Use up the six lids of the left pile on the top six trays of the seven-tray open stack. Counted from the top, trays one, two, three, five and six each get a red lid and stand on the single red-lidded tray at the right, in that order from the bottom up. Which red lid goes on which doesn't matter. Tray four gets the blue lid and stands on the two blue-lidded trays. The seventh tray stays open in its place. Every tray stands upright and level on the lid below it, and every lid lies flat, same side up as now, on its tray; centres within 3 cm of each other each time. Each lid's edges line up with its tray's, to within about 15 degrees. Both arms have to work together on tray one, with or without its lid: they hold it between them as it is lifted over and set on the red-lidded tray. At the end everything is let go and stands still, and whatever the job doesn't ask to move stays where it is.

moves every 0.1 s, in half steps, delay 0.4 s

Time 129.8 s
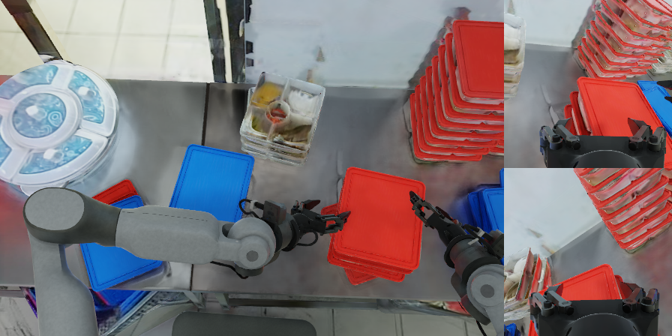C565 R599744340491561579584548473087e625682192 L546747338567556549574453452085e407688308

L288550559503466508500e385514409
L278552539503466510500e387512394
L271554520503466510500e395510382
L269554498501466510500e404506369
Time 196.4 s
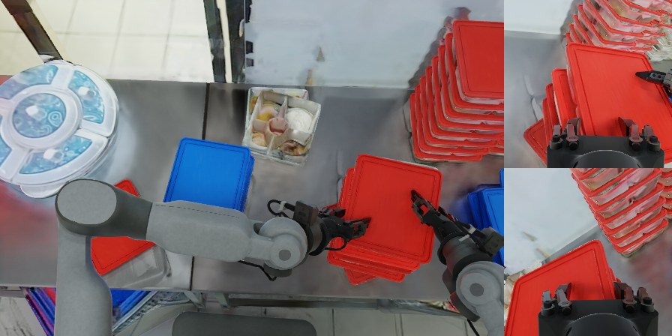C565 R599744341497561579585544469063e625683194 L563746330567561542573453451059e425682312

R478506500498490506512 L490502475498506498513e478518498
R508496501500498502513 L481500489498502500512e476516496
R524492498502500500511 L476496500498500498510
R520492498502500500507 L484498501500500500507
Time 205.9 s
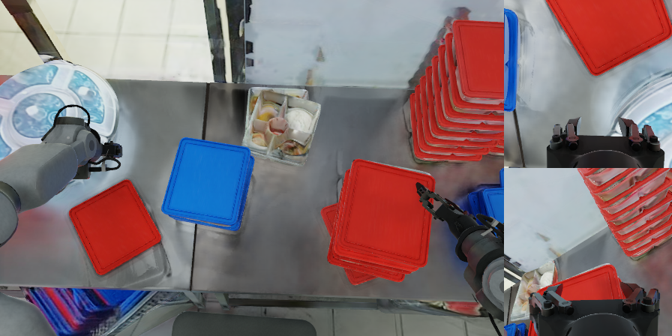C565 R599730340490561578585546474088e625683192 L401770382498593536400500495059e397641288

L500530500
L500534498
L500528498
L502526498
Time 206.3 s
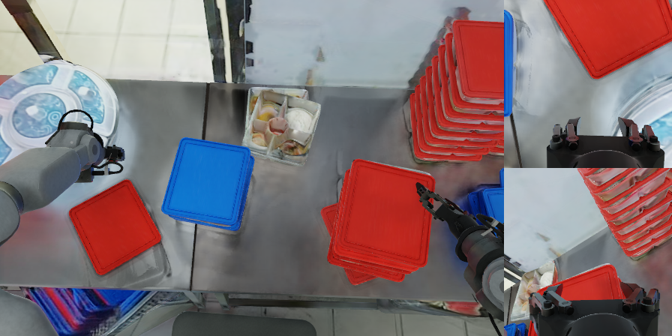C565 R599730340490561578585546474088e625683192 L402775382499593536400500495059e396644290

L502530498
L502534498
L500528498
L500528498
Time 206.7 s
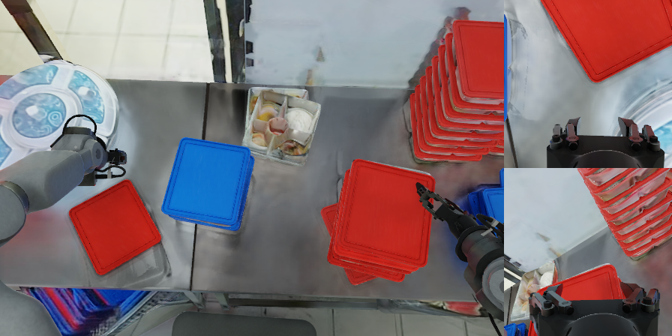C565 R599730340490561578585546474088e625683192 L401781382498593536400500495059e396648292

L502530500
L502534498
L502526498
L502526498
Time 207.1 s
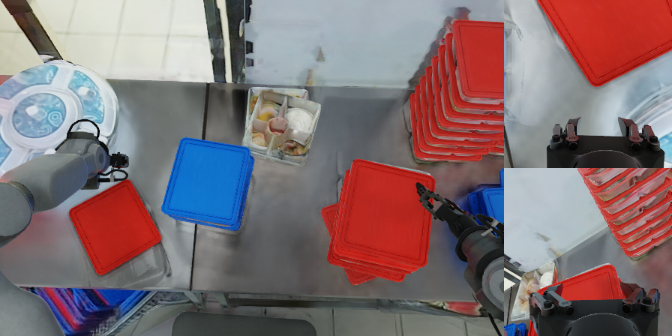C565 R599730340490561578585546474088e625683192 L401786382499593536400500495059e396651294

L502530500
L502534498
L502526500
L504526500
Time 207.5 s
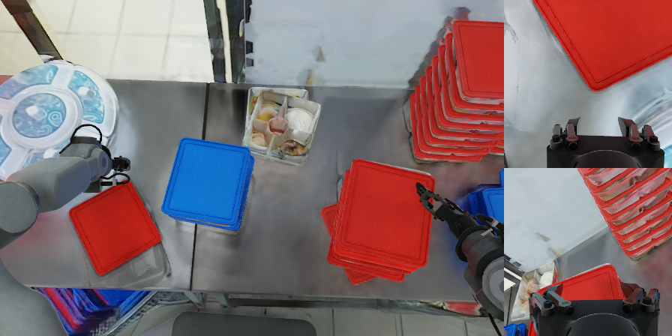C565 R599730340490561578585546474088e625683192 L401791382499593536400500495059e396654296

L504528502
L504534498
L504526500
L504526498
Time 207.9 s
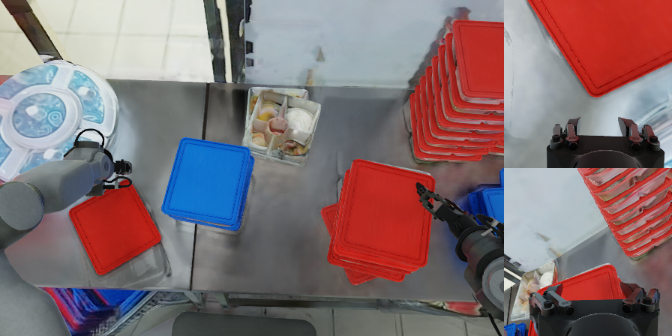C565 R599730340490561578585546474088e625683192 L401797382499593536400500495059e397658298

L504528500
L502534498
L502528500
L501524492
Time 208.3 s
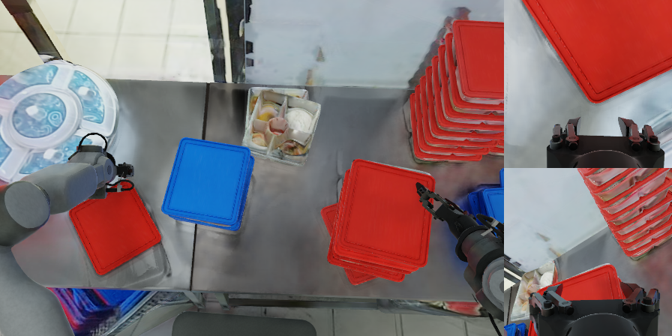C565 R599730340490561578585546474088e625683192 L401802382499593536400500495059e397662300

L501524486
L500528478
L498528474
L502518470492502501500
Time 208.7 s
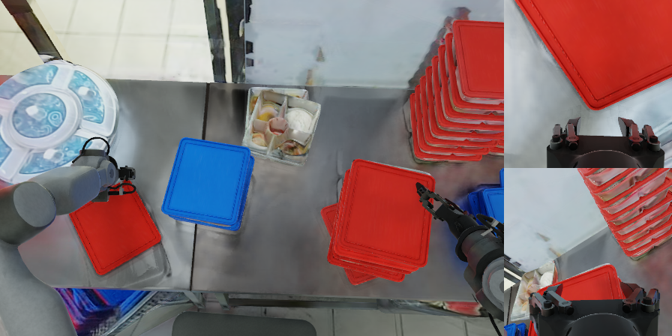C565 R599730340490561578585546474088e625683192 L401807382498593536400500495059e398666301

L505510463488504501500
L507504467488506499500
L509504467488506499500
L510502469486506501500
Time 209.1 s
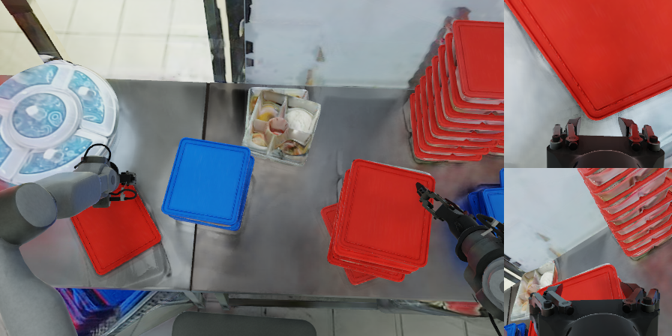C565 R599730340490561578585546474088e625683192 L401811379499594535400500495059e398667301

L516502469484508499500
L516502471482508499500
L508502479486506501500
L510502479488506501500
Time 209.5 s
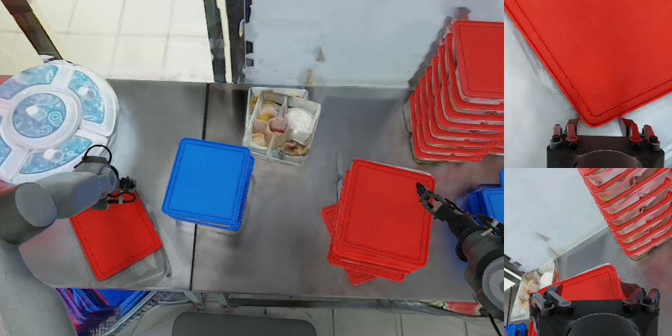C565 R599730340490561578585546474088e625683192 L402812373500596527400500499059e398666301

L510504473484506501500
L512504471482508501500
L509502481488506501500
L506502479490504501500
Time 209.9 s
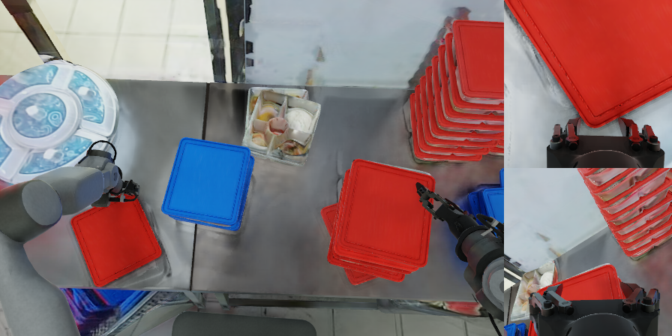C565 R599730340490561578585546474088e625683192 L405812367501599516400500504059e401665302

L506504475486506501500
L509498491490504501500e531498512
L507492511e531496510
L503458518
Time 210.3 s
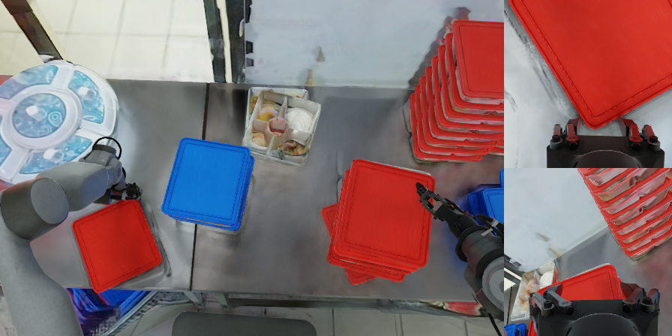C565 R599730340490561578585546474088e625683192 L407812363501600506400500508059e404665303

L503430518
L507446517
L506482506
L504500496
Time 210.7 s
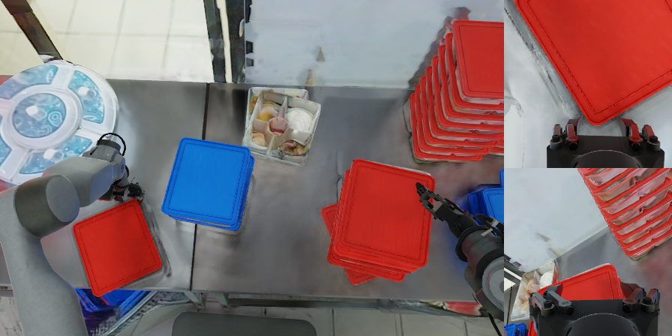C565 R599730340490561578585546474088e625683192 L408810362500600500401500510059e408664305

hold
hold
hold
hold
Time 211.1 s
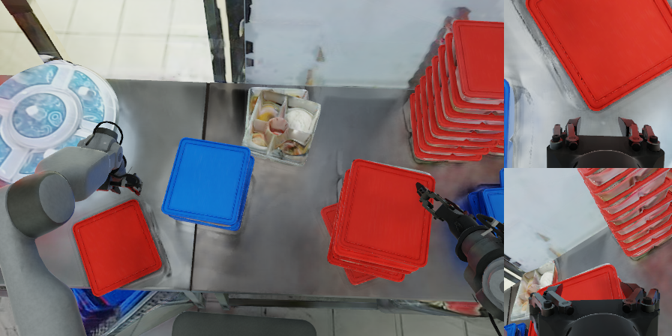C565 R599730340490561578585546474088e625683192 L409802365500600501401500510059e408659303

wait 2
L502502496500498498500e494500498
L507504489501492490500e481500493
L513508481502480480500e461502485
L516508475502470470500e442504478
L524506474503462460500e427508470
L531498480506452451500e415510458
L531486486508444447500e403514445
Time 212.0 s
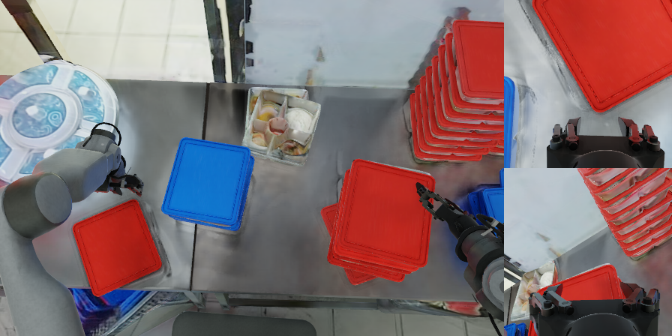C565 R599730340490561578585546474088e625683192 L411802363505600502400505506059e405659302

L528474496508438443500e397520434
L519458509511430437500e393528420
L499446518513422435500e392534406
L478438522511418435500e397542394
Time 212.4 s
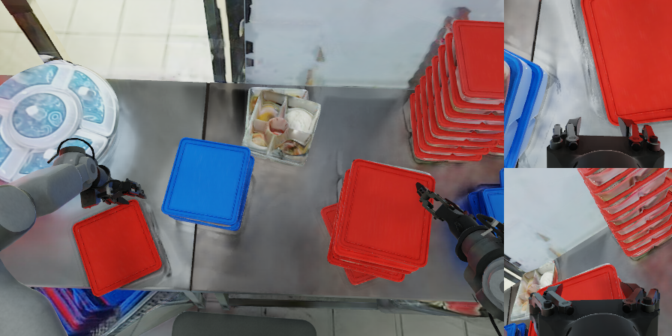C565 R599730340490561578585546474088e625683192 L416802360533594512410535476059e390661294

L454434526511414435500e405550385
L429436522511410435500e416558374
L406446505509410435500e427568365
L391460486505410435500e443574360
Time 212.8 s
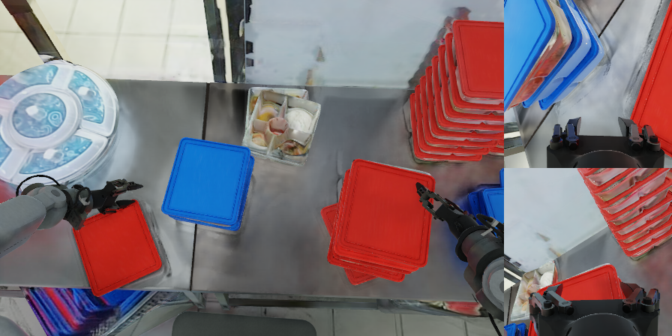C565 R599730340490561578585546474088e625683192 L416792363556570545458571443059e369667277

L383476467501410436500e459578359
L390496446497414436500e475582360
L402518427493418438500e491584362
L417534412489424441500e506584367
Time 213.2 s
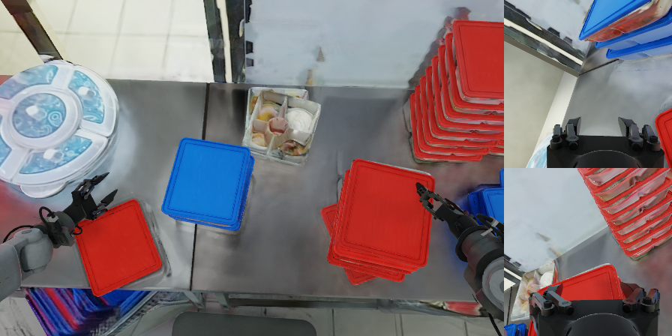C565 R599730340490561578585546474088e625683192 L398781367538541583534577446059e353679251

L453546405489434439500e519586378
L473550406490442443500e529578387
L491548410488448447500e538572401
L514544419488456451500e541564413
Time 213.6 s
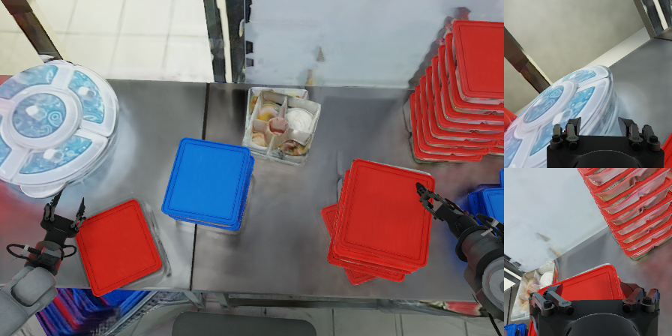C565 R599730340490561578585546474088e625683192 L373782354497536593587547485059e348695223

L527536430490464455500e542558426
L532530443491472461500e541548439
L531520457494478468500e534538453
L526512472496484478500e528528468
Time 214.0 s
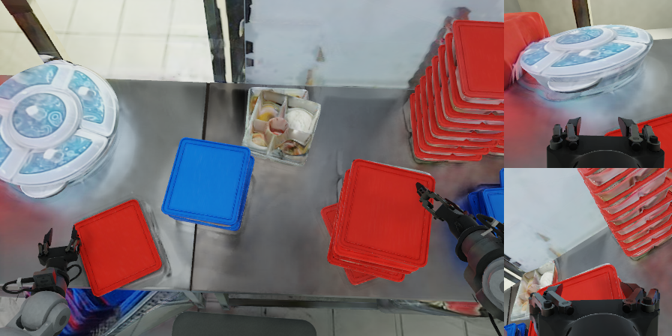C565 R599730340490561578585546474088e625683192 L368794334476551583597509522059e354711201

L517506483499492488500e517516481
L508500493e507506489
hold
hold
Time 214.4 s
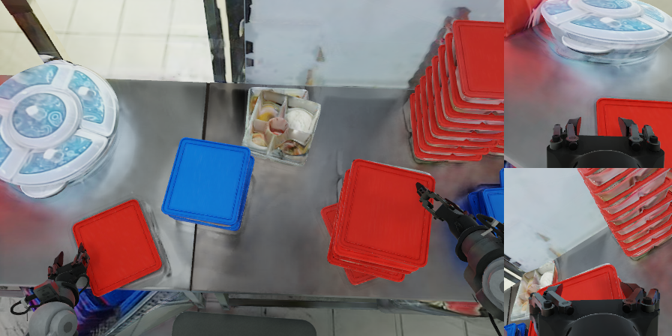C565 R599730340490561578585546474088e625683192 L374801323476563574590486541059e361720190

hold
hold
hold
hold
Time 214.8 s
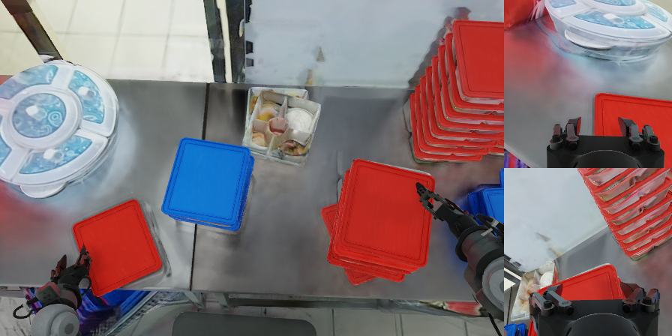C565 R599730340490561578585546474088e625683192 L375801321476564573589483543059e363722188

hold
R470502498502496500500
R440502497504490500500
R427506496504486498500
R430506497504486498500
R423506496504484498500
R427504496504486500500
R425506496504486500488
R423506496504484498488
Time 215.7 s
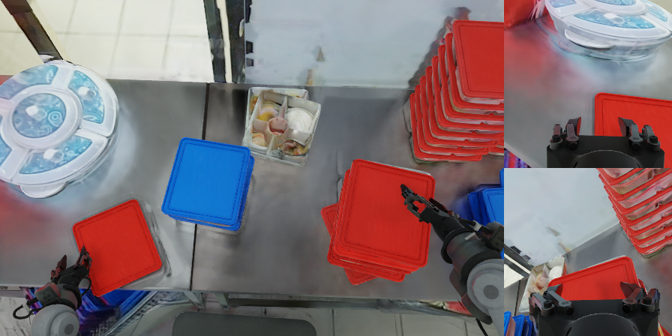C565 R589731340486559579587546481088e625683192 L375801321476564573589483543059e363722188

R425506496504484498491
R425506496504486500488
R421508496504486500490
R425508494504486498493
